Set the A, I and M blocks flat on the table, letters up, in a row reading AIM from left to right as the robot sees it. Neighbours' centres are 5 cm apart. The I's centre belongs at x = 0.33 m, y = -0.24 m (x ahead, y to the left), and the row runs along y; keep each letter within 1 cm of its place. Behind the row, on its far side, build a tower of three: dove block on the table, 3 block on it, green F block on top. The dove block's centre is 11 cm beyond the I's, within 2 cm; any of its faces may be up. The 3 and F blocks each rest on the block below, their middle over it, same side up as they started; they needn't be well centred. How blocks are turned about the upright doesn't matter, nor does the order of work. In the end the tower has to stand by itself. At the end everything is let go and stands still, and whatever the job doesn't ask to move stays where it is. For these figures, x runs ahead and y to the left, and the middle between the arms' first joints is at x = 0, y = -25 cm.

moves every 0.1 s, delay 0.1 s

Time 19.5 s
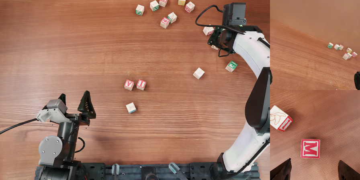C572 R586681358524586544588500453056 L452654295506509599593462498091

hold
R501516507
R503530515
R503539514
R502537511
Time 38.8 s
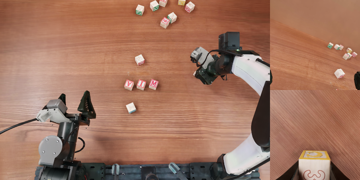C572 R563694327475595522569502572030 L452654295506509599593462498091

R461429522510500500495
R437448529507500500495
R427473526501503500506
R423488525498505500500
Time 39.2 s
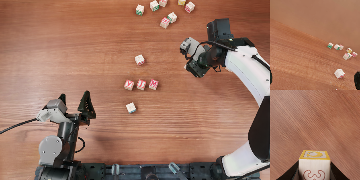C572 R547679331473593524565499576030 L452654295506509599593462498091

R423496524497507499500
R423495527499508499500
R422493530502509499500
R438504526502509499500
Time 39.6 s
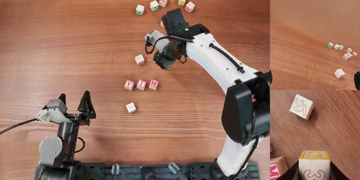C572 R518679338472594519563502578030 L452654295506509599593462498091

R454517521502509499500
R479520515501508498500
R494516514502507498500
R501504513503505499500
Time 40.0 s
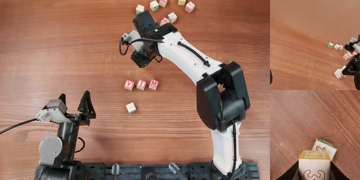C572 R503686341473594519565504576030 L452654295506509599593462498091

R501498511504504499500
R502498509503504499500
R502498508502504498500
R503499507502503498500
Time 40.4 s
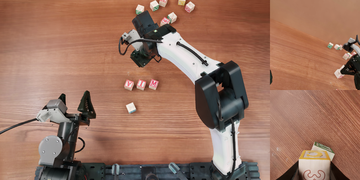C572 R502686342473594521566503575030 L452654295506509599593462498091

R502498507502503498500
R502498506502502499500
R501498505
R500498503
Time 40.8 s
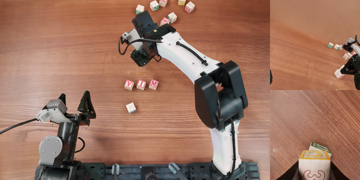C572 R503686343475594522568501574030 L452654295506509599593462498091

R499498503
R499498502
hold
hold
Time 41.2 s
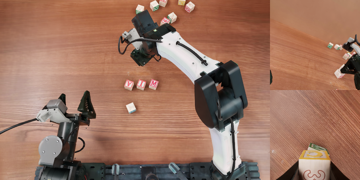C572 R503686344475594523568500573030 L452654295506509599593462498091

hold
R500500500500500500516
R500501500500500500516
R500501500500500500521
R500501500500500500512
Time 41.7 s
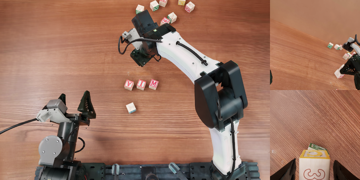C572 R503686344475594523568500573048 L452654295506509599593462498091

R497471505504500502506
R495441510508500505500
R507427506508500505500
R521422500507500504500
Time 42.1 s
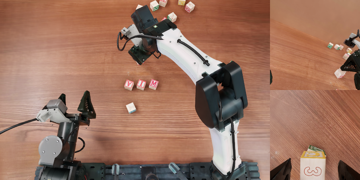C572 R502680345474593524568500573056 L452654295506509599593462498091

R547436492505507503500
R570452492505514502500
R585477485501523501500
R588495482498529500500
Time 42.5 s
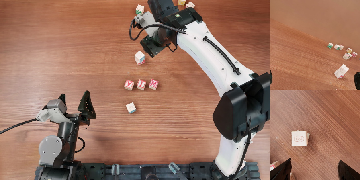C572 R517663344475592531575498566056 L452654295506509599593462498091

R585504482497534501500
R583504483498537501500
R582501485500540502500
R582500485501542502500
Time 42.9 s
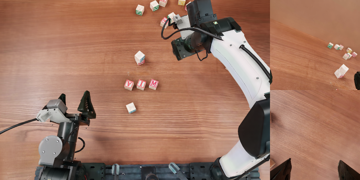C572 R544666341486593535593500536056 L452654295506509599593462498091

R581502484501543501500
R581504483501544501500
R578513482499545501500
R577520481497547501500
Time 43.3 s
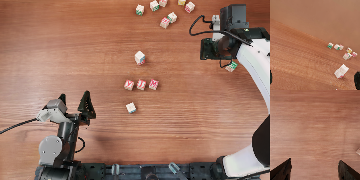C572 R570668339502593537600501492056 L452654295506509599593462498091

R571525481496546501500
R566529482496545501500
R546535484496533501500
R529534485496521500500
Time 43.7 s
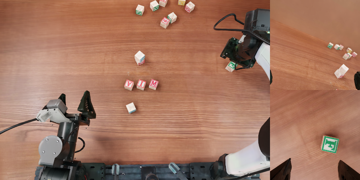C572 R592674336517593532586502449056 L452654295506509599593462498091

R513523487497510500500
R507515487497505500500
R505509488497503499500
R504508488497503499500
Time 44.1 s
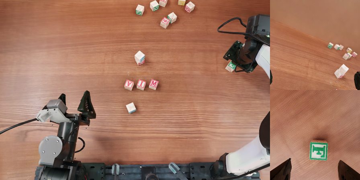C572 R596679336520593530579502439056 L452654295506509599593462498091

R504508489497502499500
R504508489497502499500
R504505491497502499500
R503501495
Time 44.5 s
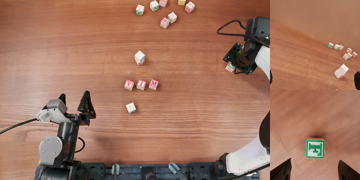C572 R597681334521594528579501438056 L452654295506509599593462498091

R502500497
R500500498
R500500498
hold
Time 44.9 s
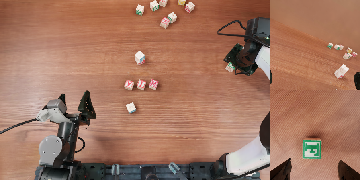C572 R598681333522594527578500437056 L452654295506509599593462498091

hold
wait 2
R501515505
R503531509
R503540509
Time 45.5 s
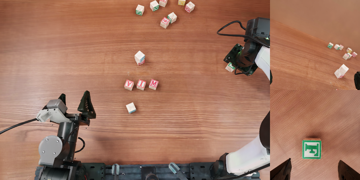C572 R598682334522593528578500437056 L452654295506509599593462498091

R502541504497499501500
R501525503
R500511503
R499505503
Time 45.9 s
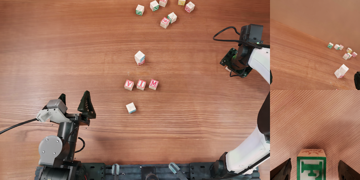C572 R599693336522594526577499437056 L452654295506509599593462498091

R499504503
R499504503501499501495
R499505503500499501495
R498505501500499501492
R498504500500499501492
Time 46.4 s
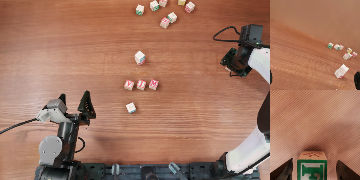C572 R599693336522594526577500437051 L452654295506509599593462498091

R498501501500499501492
R499501500500499501492
R499501501500499500492
R499500501500500500492
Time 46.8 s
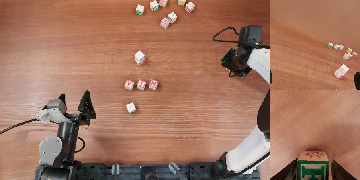C572 R599694336521594527578500437039 L452654295506509599593462498091

R499480503503500499492
R498459506506500499492
R482444507506496499492
R466429515509493499492
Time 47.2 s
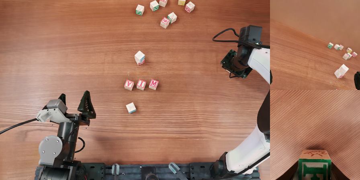C572 R598693333520595523578498437030 L452654295506509599593462498091

R444432521511485499495
R427443521510480499495
R420460515507477499506
R419470513505477500500
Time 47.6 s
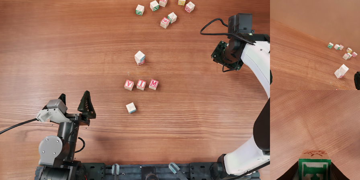C572 R581679337516594529587500452029 L452654295506509599593462498091

R420476512503477500500
R419481513502477500500
R417485513502477500500
R416488510501477500500
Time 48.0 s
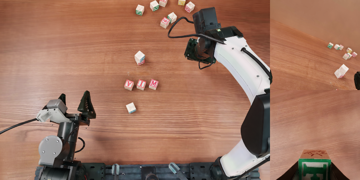C572 R554675339508594532597500476029 L452654295506509599593462498091

R416486510501478500500
R415483511503479501500
R415487511503482501500
R416491509503484501500
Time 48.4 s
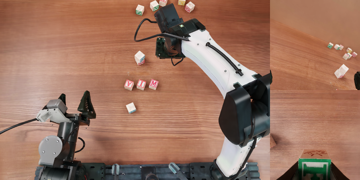C572 R527673342500595532600499501029 L452654295506509599593462498091

R432501507502490501500
R449510505502496501500
R472512504
R487509504502502501500
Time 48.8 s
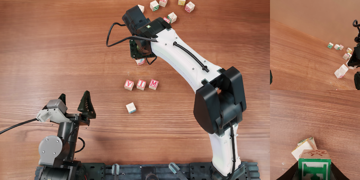C572 R506677343496595531599500514029 L452654295506509599593462498091

R492499505504502501500
R494497502503502501500
R496498500
R496498499
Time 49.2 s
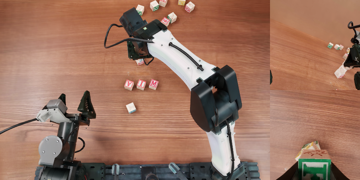C572 R504679344495594532599501513030 L452654295506509599593462498091

R497498499
R497498499
R497498499
R497498499
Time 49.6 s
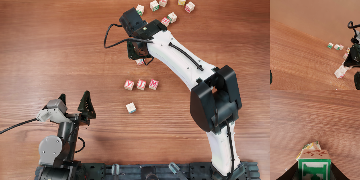C572 R504679344495594533599501512030 L452654295506509599593462498091

hold
hold
hold
hold
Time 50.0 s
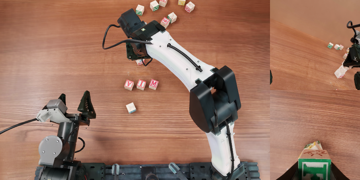C572 R503679344496594534599500512030 L452654295506509599593462498091

R500501500
R500504500499499499500
R501504499499499499516
R501504499499500499516
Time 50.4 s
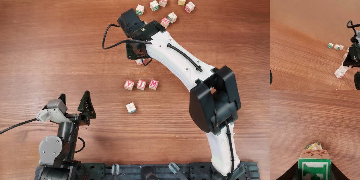C572 R503678344496594534599500511032 L452654295506509599593462498091

R501504499499500499521
R501504499499499499512
R498483502501499501506
R496461505504499503500
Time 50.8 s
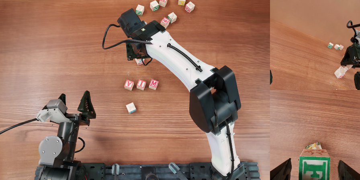C572 R504678344496594534599500511056 L452654295506509599593462498091

R500431505506500504500
R504409503508500506500
R523420496508499505500
R541436490507499504500
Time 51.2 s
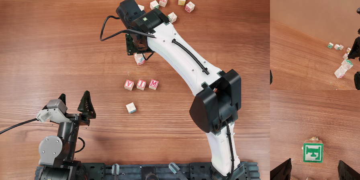C572 R504665343496594534599500512056 L452654295506509599593462498091

R563464480504498502500
R577489477501497500500
R579506475500495499510
R575511474500493500510
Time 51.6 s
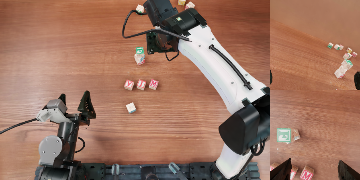C572 R524656338496593538600500510058 L452654295506509599593462498091

R567510475501492501510
R562508477502491501505
R545512482499491501500
R530518486496491501500
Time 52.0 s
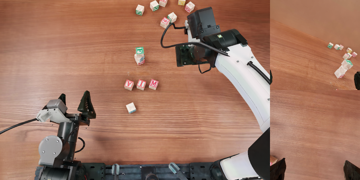C572 R549663331498593537599498511069 L452654295506509599593462498091

R512512492497492501500
R503504495499494502500
R499497498501495503500
R499497498501497503500
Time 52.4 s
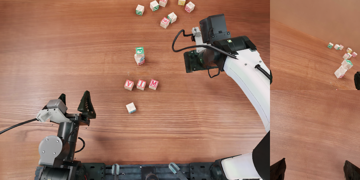C572 R554668329497594533599497516069 L452654295506509599593462498091

R500496498500498503500
R501495499501498503500
R501495499
R500495499
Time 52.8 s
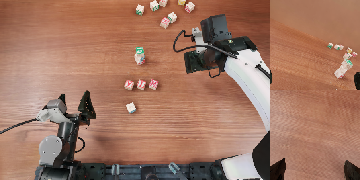C572 R554668328495594533598499518069 L452654295506509599593462498091

R499495500
R499496500
R500498500
hold
